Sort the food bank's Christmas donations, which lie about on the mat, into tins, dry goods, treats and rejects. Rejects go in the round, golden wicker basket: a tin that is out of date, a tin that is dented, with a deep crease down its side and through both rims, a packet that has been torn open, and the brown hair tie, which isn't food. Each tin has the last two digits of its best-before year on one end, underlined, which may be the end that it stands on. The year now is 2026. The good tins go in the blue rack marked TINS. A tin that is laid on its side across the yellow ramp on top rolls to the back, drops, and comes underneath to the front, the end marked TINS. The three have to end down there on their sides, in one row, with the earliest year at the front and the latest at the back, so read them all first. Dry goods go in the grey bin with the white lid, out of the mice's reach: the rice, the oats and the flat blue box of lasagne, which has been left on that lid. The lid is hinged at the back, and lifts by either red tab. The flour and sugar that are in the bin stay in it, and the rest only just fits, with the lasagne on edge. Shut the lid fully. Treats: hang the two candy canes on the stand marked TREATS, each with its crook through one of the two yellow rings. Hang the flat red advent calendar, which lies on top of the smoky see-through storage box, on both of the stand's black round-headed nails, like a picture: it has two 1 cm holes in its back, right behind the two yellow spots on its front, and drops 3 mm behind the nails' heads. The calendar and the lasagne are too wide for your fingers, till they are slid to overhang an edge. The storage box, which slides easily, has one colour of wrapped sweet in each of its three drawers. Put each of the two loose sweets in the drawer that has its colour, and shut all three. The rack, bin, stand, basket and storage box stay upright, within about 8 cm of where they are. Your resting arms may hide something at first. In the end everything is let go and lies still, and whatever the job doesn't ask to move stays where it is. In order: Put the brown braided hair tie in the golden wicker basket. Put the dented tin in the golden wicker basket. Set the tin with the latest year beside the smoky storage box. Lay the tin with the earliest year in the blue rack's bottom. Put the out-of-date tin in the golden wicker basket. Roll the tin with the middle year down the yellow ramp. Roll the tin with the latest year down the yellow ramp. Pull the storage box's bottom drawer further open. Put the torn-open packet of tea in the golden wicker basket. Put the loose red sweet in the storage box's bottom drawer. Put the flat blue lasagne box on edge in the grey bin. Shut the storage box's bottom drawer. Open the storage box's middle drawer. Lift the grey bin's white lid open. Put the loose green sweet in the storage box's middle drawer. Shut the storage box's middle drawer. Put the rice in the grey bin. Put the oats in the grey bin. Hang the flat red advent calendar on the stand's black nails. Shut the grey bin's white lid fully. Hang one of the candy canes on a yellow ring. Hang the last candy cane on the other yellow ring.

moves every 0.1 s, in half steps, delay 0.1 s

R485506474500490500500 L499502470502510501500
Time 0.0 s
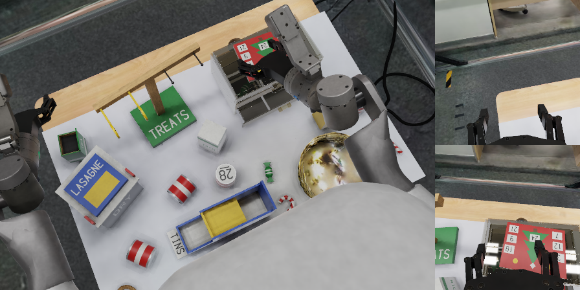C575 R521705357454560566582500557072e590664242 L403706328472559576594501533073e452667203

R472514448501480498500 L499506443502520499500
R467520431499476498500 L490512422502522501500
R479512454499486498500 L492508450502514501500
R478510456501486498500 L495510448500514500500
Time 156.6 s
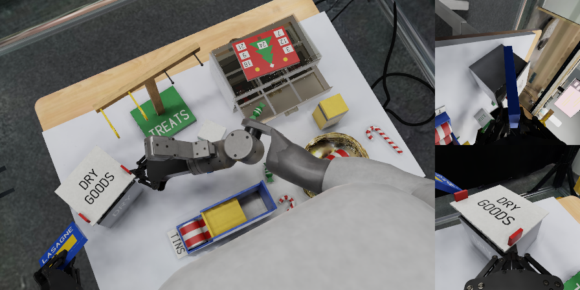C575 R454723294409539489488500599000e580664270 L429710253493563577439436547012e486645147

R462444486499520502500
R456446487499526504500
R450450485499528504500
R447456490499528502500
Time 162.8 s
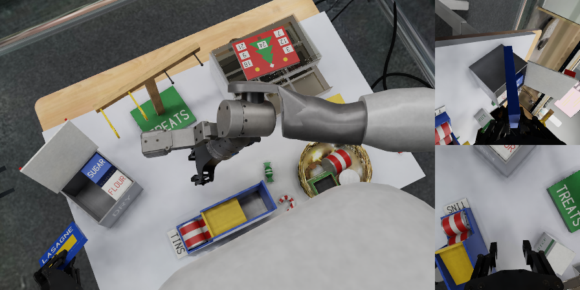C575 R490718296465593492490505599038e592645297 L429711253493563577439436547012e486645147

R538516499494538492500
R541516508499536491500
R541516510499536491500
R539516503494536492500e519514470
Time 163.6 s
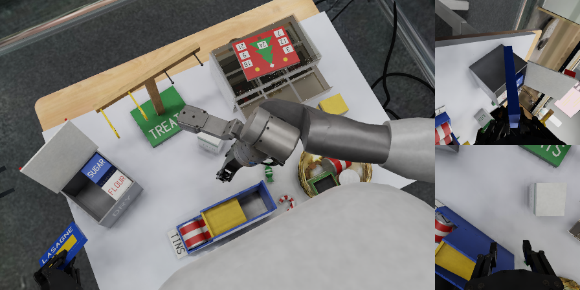C575 R506724300476597503544508589038e601651285 L429711253493563577439436547012e486645147

R535516500494538494500e517496491
R543516511497536491500
R540516506496538493500
R538516505496538493500
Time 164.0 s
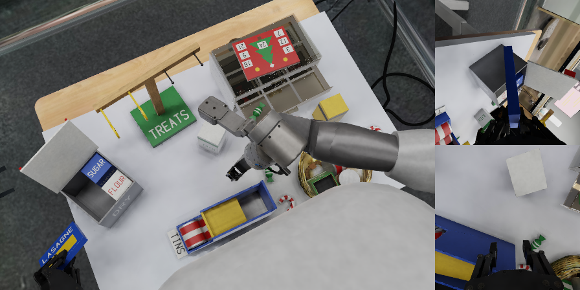C575 R514727300482598506567508574038e604652280 L429711253493563577439436547012e486645147

R537516501496538493500e513490504
R537516503496538493500e514488510
R543516511497536489500
R538514507497534491500
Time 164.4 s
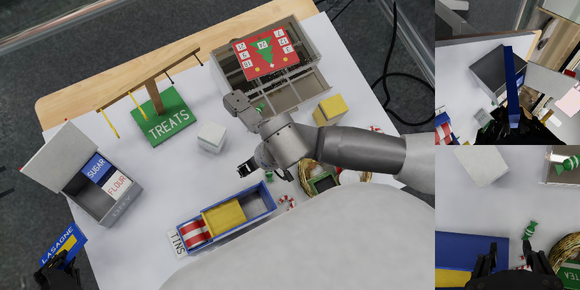C575 R522730301489599507585505552038e606651279 L429711253493563577439436547012e486645147

R530514505495530494500
R522512503497524497500e508492509
R514508502499514498500e504486520
R513506506499508496500
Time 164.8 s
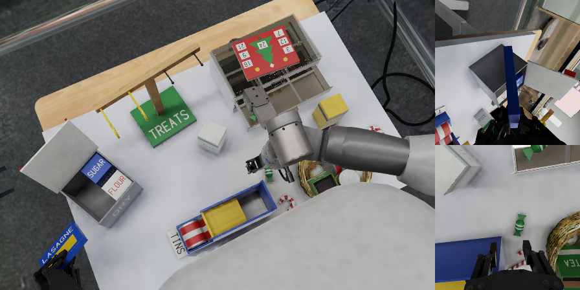C575 R527732302494600506594503535038e607651278 L429711253493563577439436547012e486645147

R511506505499512496500
R515506505499514496500
R512506502499514498500e505488516
R514508502499514498500e506484521
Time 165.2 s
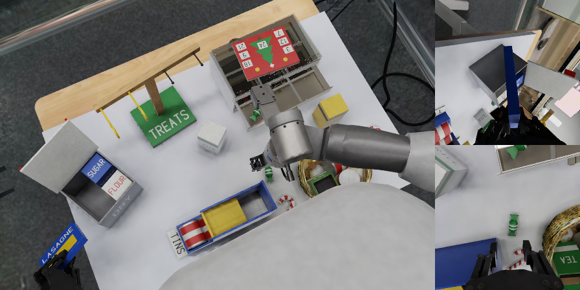C575 R530733302497600505596501527038e608650280 L429711253493563577439436547012e486645147

R514506508501510498500
R507504504
hold
hold
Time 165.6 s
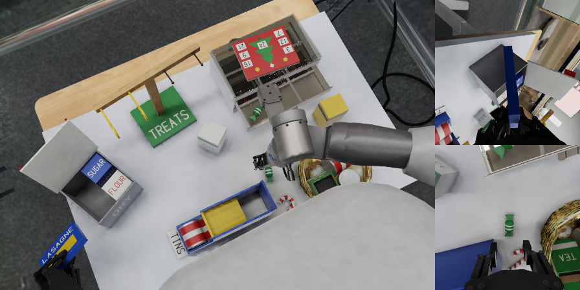C575 R532734303499600505598500522038e609648282 L429711253493563577439436547012e486645147

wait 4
R500518500 L509486524496500493490
R502538501 L518472550491500487490
R503550497 L523456570493502488490
R502534494e490500512 L516468549498502493490
R500530494499496498500e490498514 L516474551496502493490e494536540
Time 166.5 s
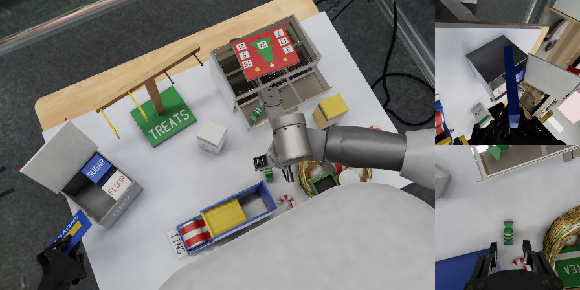C575 R532741303498600505598500521038e607649281 L432706261498568573434444550012e483650151

R499534502 L522480557490500486490e487548557
R500542500 L524466578494500486490
R499528498 L515474555496502493490
R499520498 L515486553496502493490
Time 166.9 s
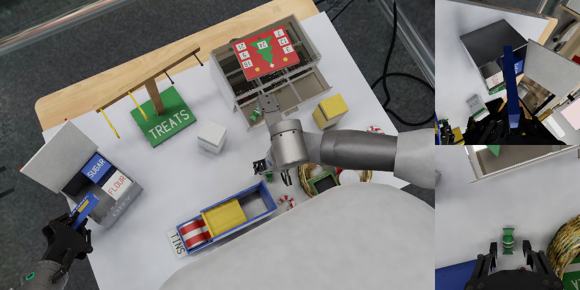C575 R533748303499600505598499522038e605650282 L436703271504573568430453554012e479658161

R497518497 L520500552493500489490
R497518495 L521500555493502488490
R497516495 L516500545495502490490
R497512497e495498511 L510500535495500494490e465512525
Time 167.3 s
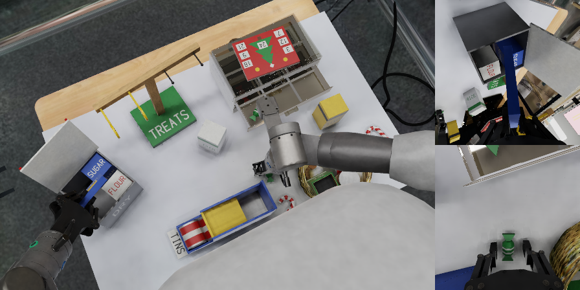C575 R533751303499600505597499522038e604651282 L440702281510576565427462556012e474663169

R497506497e496494513 L508510521e472504510
L505516512499502498490
L504518507
L502514507
